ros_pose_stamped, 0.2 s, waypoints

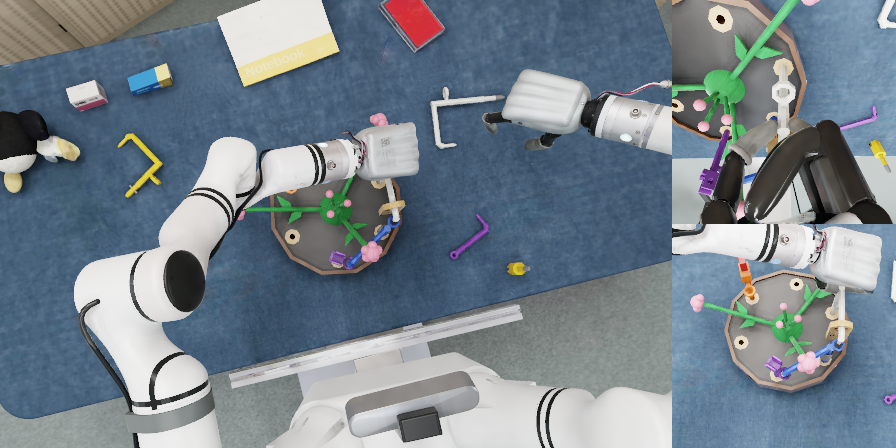R 373 -291 218, -35 24 -91, 62 79 -4, 50, tips -24 94 124, -38 137 140, -30 83 79, -44 83 63, -60 81 54. L 381 -84 167, -27 0 -96, -2 -100 0, 10, tips 15 101 115, 42 112 136, 32 81 77, 43 81 61, 56 86 48. Camera 225 42 1008, 10 -2 -99, -24 -97 0
right_pose: {position: {x: 0.3730, y: -0.2915, z: 0.2182}, orientation: {x: -0.323, y: -0.921, z: -0.055, w: 0.210}}
right_gripper: {position: 0.0496}
right_thumb: {thumb_x: -0.0237, thumb_y: 0.0942, thumb_z: 0.1244}
right_index: {index_x: -0.0376, index_y: 0.1369, index_z: 0.1404}
right_middle: {middle_x: -0.0305, middle_y: 0.0827, middle_z: 0.0791}
right_ring: {ring_x: -0.0442, ring_y: 0.0834, ring_z: 0.0632}
right_little: {little_x: -0.0602, little_y: 0.0810, little_z: 0.0540}
left_pose: {position: {x: 0.3814, y: -0.0840, z: 0.1667}, orientation: {x: 0.991, y: -0.009, z: -0.134, w: 0.000}}
left_gripper: {position: 0.0099}
left_thumb: {thumb_x: 0.0148, thumb_y: 0.1007, thumb_z: 0.1145}
left_index: {index_x: 0.0415, index_y: 0.1124, index_z: 0.1365}
left_middle: {middle_x: 0.0316, middle_y: 0.0805, middle_z: 0.0767}
left_ring: {ring_x: 0.0428, ring_y: 0.0807, ring_z: 0.0613}
left_little: {little_x: 0.0560, little_y: 0.0860, little_z: 0.0483}

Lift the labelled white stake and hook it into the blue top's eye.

right_pose: {position: {x: 0.3725, y: -0.2920, z: 0.2182}, orientation: {x: -0.318, y: -0.923, z: -0.052, w: 0.211}}
right_gripper: {position: 0.0559}
right_thumb: {thumb_x: -0.0234, thumb_y: 0.0952, thumb_z: 0.1234}
right_index: {index_x: -0.0376, index_y: 0.1362, index_z: 0.1403}
left_pose: {position: {x: 0.3814, y: -0.0840, z: 0.1607}, orientation: {x: 0.991, y: -0.010, z: -0.136, w: 0.000}}
left_gripper: {position: 0.0000}
left_thumb: {thumb_x: 0.0148, thumb_y: 0.1007, thumb_z: 0.1146}
left_index: {index_x: 0.0415, index_y: 0.1123, index_z: 0.1364}
